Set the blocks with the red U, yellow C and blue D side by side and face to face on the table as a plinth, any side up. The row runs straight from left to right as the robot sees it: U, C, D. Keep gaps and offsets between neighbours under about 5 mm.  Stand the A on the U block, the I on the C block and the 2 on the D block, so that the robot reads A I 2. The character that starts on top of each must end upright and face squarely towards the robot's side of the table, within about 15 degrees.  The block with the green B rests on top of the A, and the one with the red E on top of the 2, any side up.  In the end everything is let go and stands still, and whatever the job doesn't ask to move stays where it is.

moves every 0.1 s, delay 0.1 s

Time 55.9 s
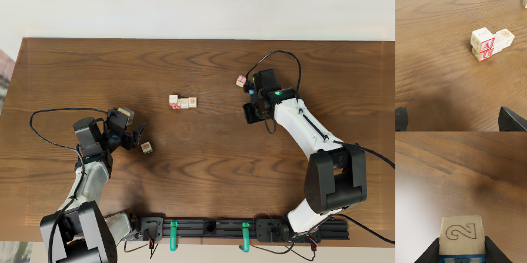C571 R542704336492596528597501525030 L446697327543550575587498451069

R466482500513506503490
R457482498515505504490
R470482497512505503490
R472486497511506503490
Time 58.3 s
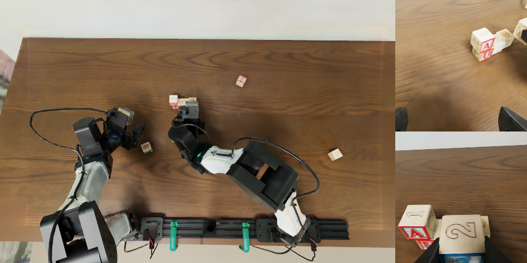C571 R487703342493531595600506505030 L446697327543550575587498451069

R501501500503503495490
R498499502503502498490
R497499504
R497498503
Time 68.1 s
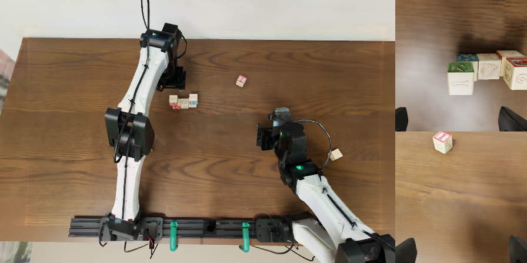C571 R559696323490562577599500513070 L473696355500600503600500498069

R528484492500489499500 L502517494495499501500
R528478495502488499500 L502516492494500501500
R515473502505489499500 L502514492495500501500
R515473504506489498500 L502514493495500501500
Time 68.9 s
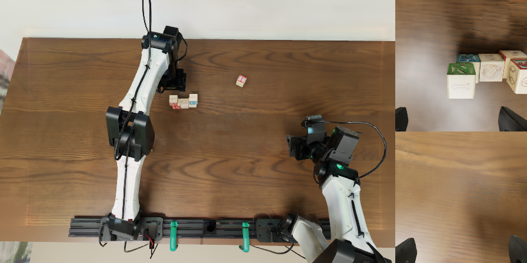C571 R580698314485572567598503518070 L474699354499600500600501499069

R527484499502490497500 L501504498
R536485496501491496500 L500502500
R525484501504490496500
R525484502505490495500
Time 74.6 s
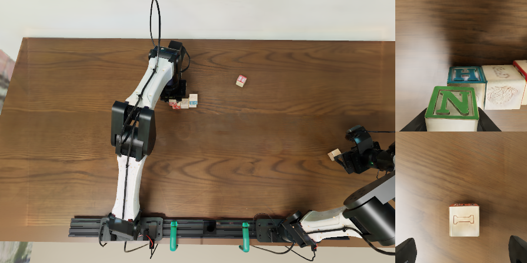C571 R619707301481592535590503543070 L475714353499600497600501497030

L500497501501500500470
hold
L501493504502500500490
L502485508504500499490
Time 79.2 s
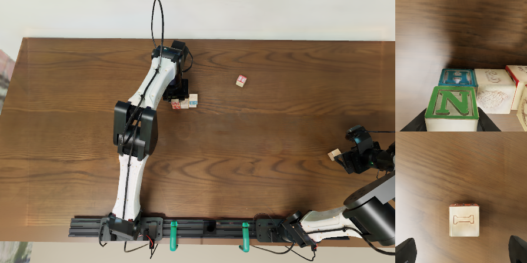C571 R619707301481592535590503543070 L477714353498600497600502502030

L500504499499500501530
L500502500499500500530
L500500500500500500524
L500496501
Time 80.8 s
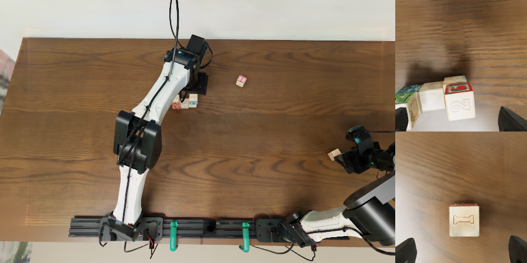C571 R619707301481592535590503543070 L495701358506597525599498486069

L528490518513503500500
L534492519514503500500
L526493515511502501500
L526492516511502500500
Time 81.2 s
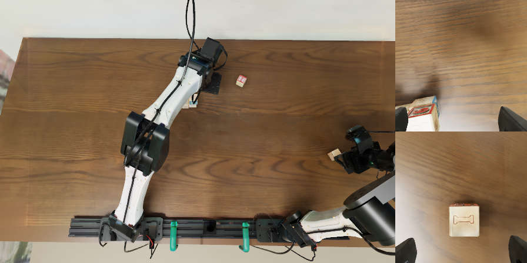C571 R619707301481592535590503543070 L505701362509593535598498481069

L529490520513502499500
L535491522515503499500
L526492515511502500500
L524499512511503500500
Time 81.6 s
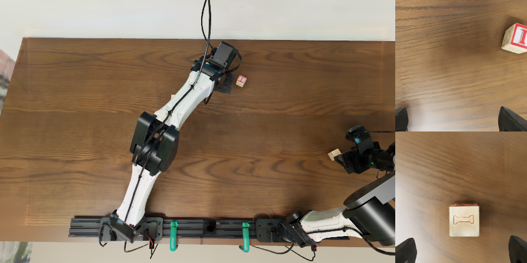C571 R619707301481592535590503543070 L518703365513589544597498475069

L525504515514504500500
L517505511511503501500
L514510504510505502500
L515506508514506501500
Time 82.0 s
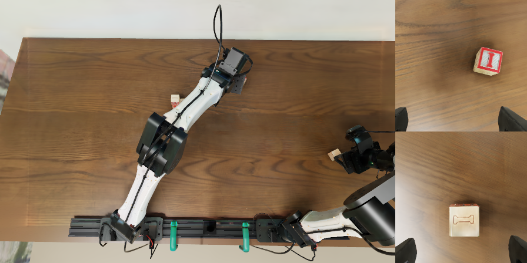C571 R619707301481592535590503543070 L527703369520582554596496471069

L513506509516508500500
L511504507516508500500
L504500503511506502500
L502495503512506500500
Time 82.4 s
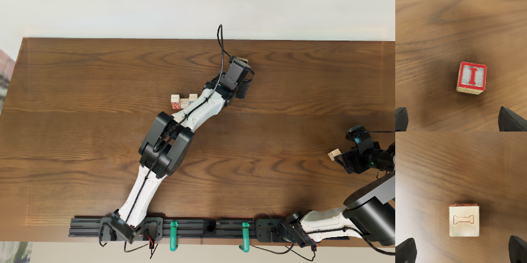C571 R619707301481592535590503543070 L533710372528571564593497463069

L505491507516507497500
L502490503512506499500
L502488502512507498500
L504485505515508496500
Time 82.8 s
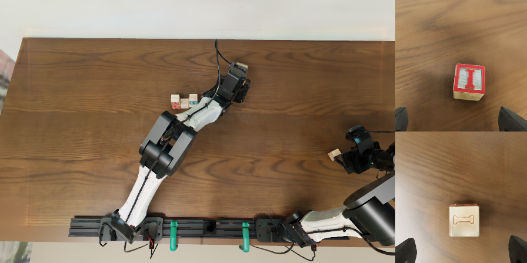C571 R619707301481592535590503543070 L534713373533562571591498459069

L502485503511507497500
L501489502506505500500
L502490504504504500500
L501488506504503500500
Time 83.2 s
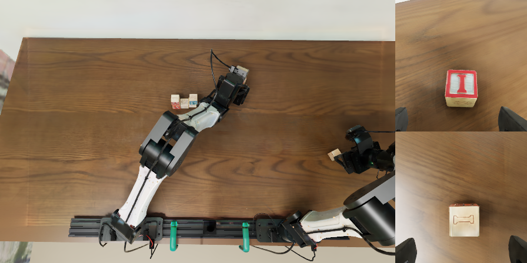C571 R619707301481592535590503543070 L536713373540554574589499453069

L501492506503502500500
L501496507503501500500
L501496507503501500500
L500496507
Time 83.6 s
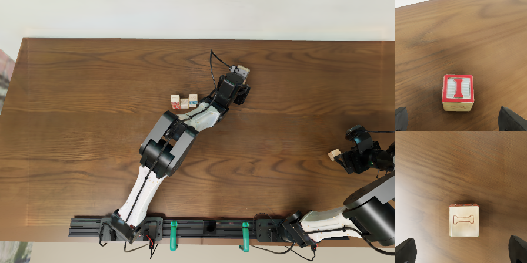C571 R619707301481592535590503543070 L537713373541553574588499452069

L500493507
L500490507503501500500
L500490507503501500500
L500490507503501500500
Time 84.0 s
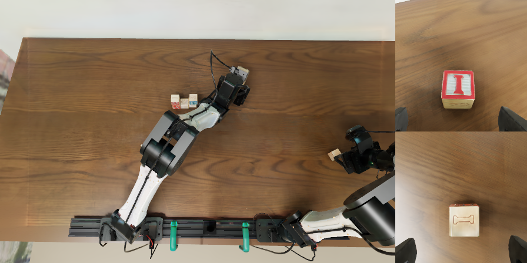C571 R619707301481592535590503543070 L537714373541554574588499452069

L500490507
L500491506
L499493505
L498497503
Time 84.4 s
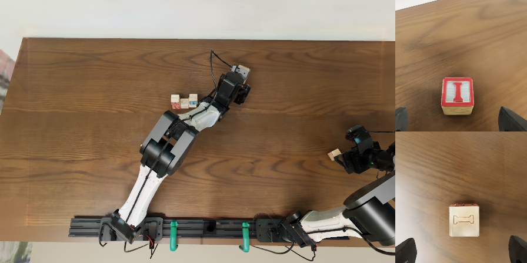C571 R619707301481592535590503543070 L537712374542552574587500451069

L499498502
hold
hold
hold
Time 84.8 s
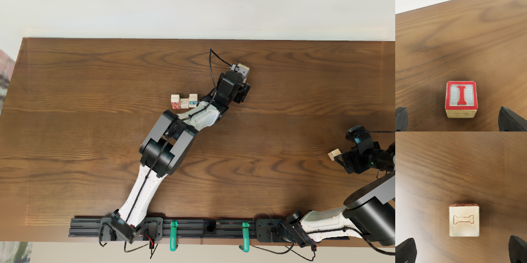C571 R619707301481592535590503543070 L537712375542552575587500451069

hold
L505507505
L510514510
L511521511
L510526509
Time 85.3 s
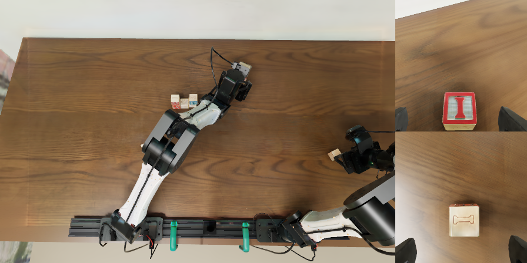C571 R619707301481592535590503543070 L539714378542550576587500451069

L507521505
L505515503
L503508500
L502505499
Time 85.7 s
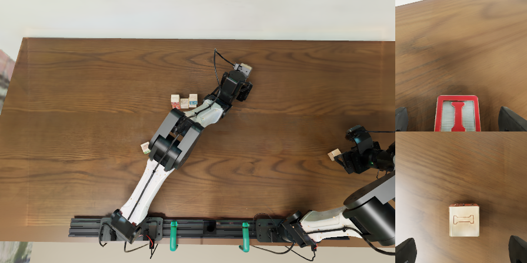C571 R619707301481592535590503543070 L541719380542551575587500451069

L502504498
L502504498
L501505498
L501505498
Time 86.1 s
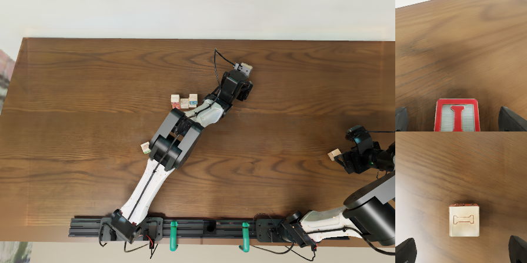C571 R619707301481592535590503543070 L541718381542551575587500451069

L500504498499500501479
L500502499499500500479
L500500500500500500463
L500500500500500500473
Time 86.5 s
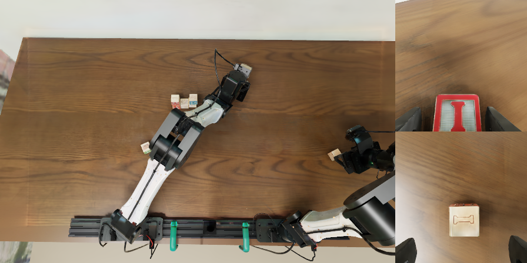C571 R619707301481592535590503543070 L541720380542552575587500451041

L500500500500500500466
L500500500500500500470
L500500500500500500470
L500500500500500500470
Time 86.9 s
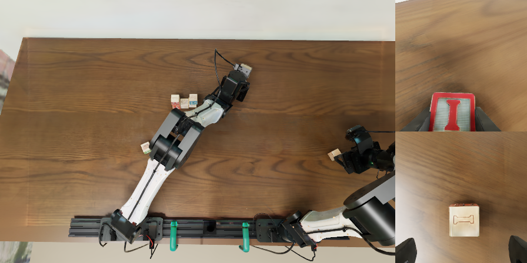C571 R619707301481592535590503543070 L541720380542552575587500451030

hold
L498488497
L495477493
L486467485494505503490
L478457476489510506490
L475453471490513506490
L474452473494514504490
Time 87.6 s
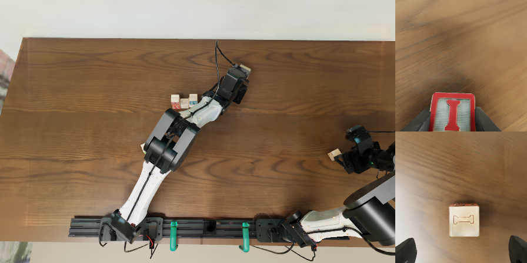C571 R619707301481592535590503543070 L535716373540566563584500446030

L476458473495514503490
L476468469494515504490
L474474466494515505490
L474476467494515505490
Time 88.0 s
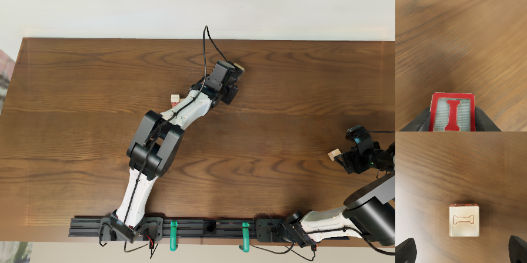C571 R619707301481592535590503543070 L527710365542575552578499438030

L473476468495515505490
L472476468496515505490
L472478469496515506490
L472480469497515506490
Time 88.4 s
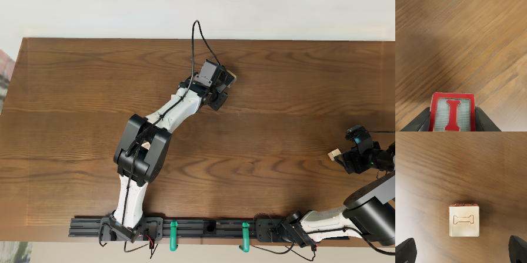C571 R619707301481592535590503543070 L517709355540584537570498429030

L471483469497516506490
L471485469497515506490
L470486470497515507490
L469488469497515508490
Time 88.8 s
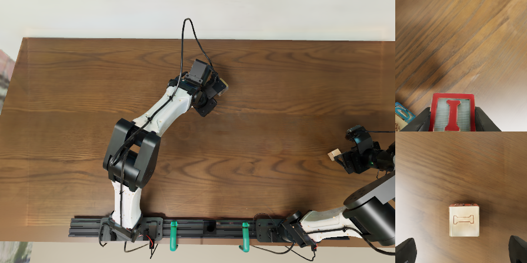C571 R619707301481592535590503543070 L507708345535591524560497420030

L470489471498515507490
L468491472498515508490
L466493471498515509490
L466495473499514509490
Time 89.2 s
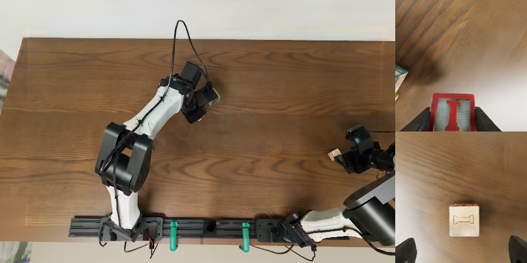C571 R619707301481592535590503543070 L497708336528595511550495413030

L464499474499516512490
L462502475498518515490
L471500483500514511490
L476502491501515512490
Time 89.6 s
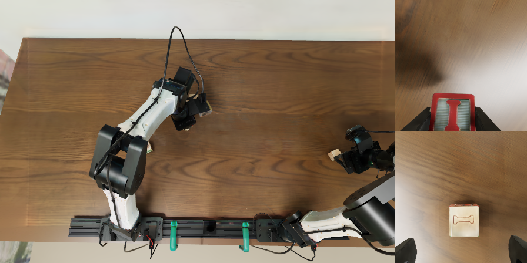C571 R619707301481592535590503543070 L487711328517598501537495407030

L479506493500516515490
L479510494499518519490
L481514498499519520490
L487514501499520521490
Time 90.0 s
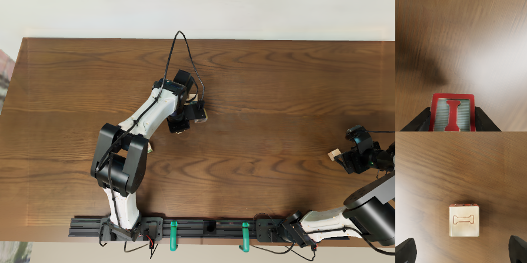C571 R619707301481592535590503543070 L480714325501600497521497402030

L490512503500520522490
L493508505501520522490
L493507505502519522490
L493503505502514516490
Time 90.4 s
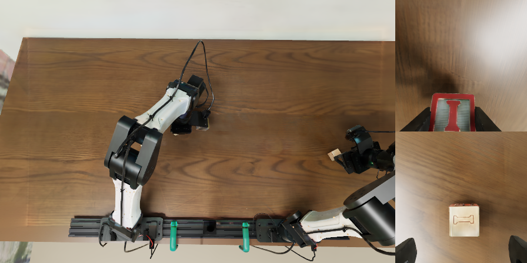C571 R619707301481592535590503543070 L479719326480598497502497400030

L492502505503514517490
L493502505503515519490
L495501504502513515490
L495502504503514517490
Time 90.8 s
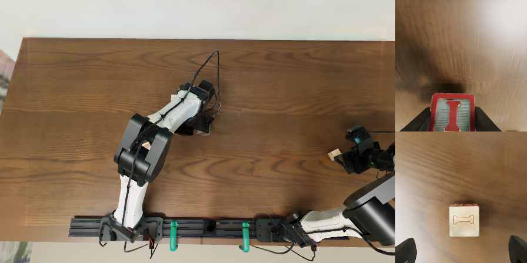C571 R619707301481592535590503543070 L479721327465594502489498401030

L494502505504515518490
L495501504503512515490
L496500502502508510490
L495500502501504505490
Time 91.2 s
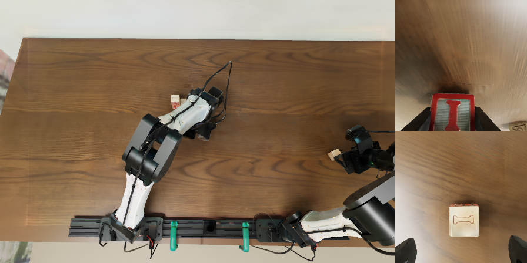C571 R619707301481592535590503543070 L478721327455589509478499402030

L496499502501502503490
L497499501501502503490
L497499501501501503490
L498500500
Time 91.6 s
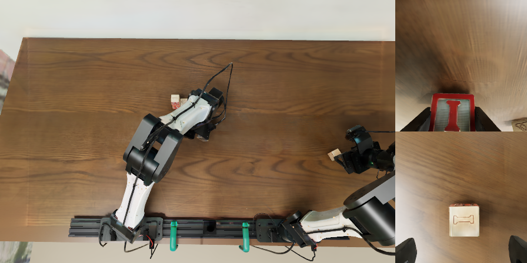C571 R619707301481592535590503543070 L477721328453587510477499403030

hold
hold
hold
hold
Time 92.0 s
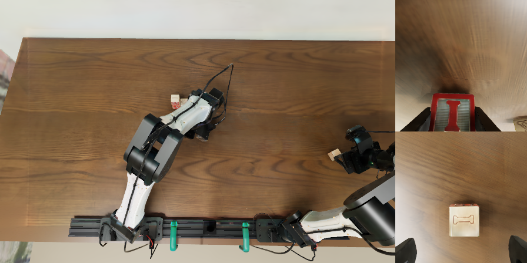C571 R619707301481592535590503543070 L477721328451587511476499403030

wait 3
L499503498
L498506498498500501490
L498505497498500501540
L498503498499500500540
L499501499499500499531
L499500498
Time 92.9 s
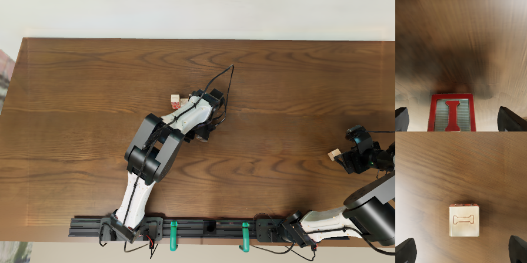C571 R619707301481592535590503543070 L477722328451586511476498403068

L500489500500500499500
L502477503501500498500
L500470504501492495500
L500466507502484490500
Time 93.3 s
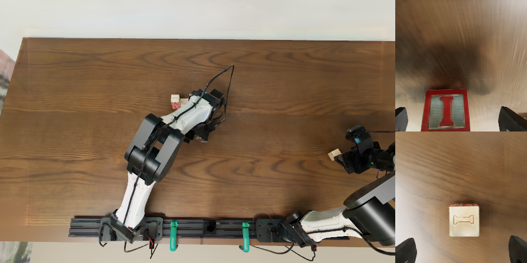C571 R619707301481592535590503543070 L477720327450586509476496403069

L501472506503478487500
L501480505503473485500
L503480502504472484500
L506479501504472482500
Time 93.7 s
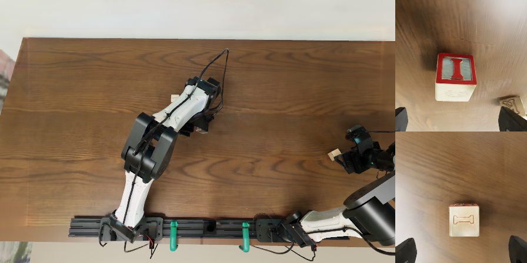C571 R619707301481592535590503543070 L476712329456590500496498400069

L507480499504472483500
L507478499505471483500
L506479497505471483500
L505478495505471484500
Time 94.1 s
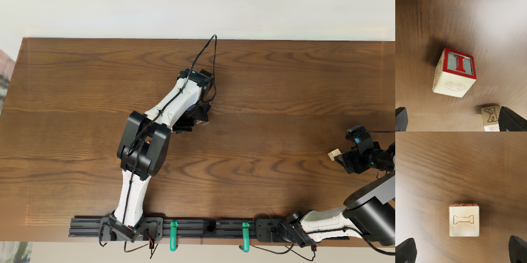C571 R619707301481592535590503543070 L476711328467594491522498402069

L504475495507471484500
L504474495507471484500
L503475495508471485500
L503477496508471485500
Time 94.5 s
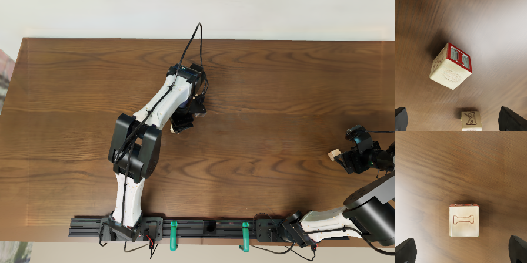C571 R619707301481592535590503543070 L476707327478597489543500410069

L503483496508472486500
L502489496509472486500
L502495496509472487500
L502497496508471487500
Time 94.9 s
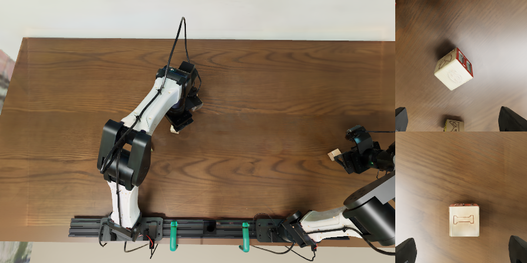C571 R619707301481592535590503543070 L477707328492600496567503426069

L502497496509471488500
L501497497509472489500
L501493496506478491500
L500493497507478491500
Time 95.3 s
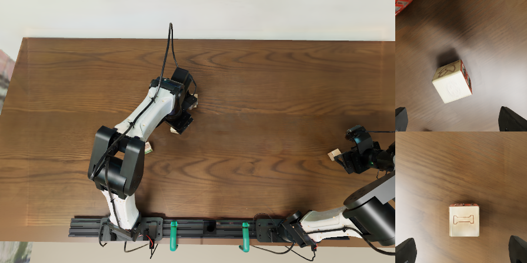C571 R619707301481592535590503543070 L477710328498600504583504444069

L501494499509476491500
L500495498510474491500
L499495498510472492500
L499493498507479494500
